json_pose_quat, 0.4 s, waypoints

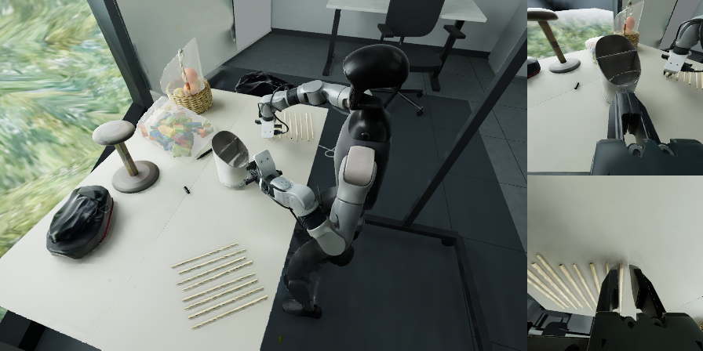R 336 -252 15, 0 -15 -99, 97 25 -4, 14. L 298 85 156, 77 -59 -25, -61 -79 0, 0. Camera 77 655 757, 21 -66 -72, -95 -30 0
{"right": {"position": [0.336, -0.252, 0.015], "rotation": [0.047, 0.608, 0.790, -0.060], "gripper": 0.014}, "left": {"position": [0.298, 0.085, 0.156], "rotation": [0.199, 0.749, -0.253, 0.579], "gripper": 0.000}}

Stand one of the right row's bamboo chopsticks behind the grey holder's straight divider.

{"right": {"position": [0.336, -0.253, 0.011], "rotation": [0.048, 0.607, 0.791, -0.062]}, "left": {"position": [0.297, 0.085, 0.156], "rotation": [0.199, 0.751, -0.250, 0.577]}}
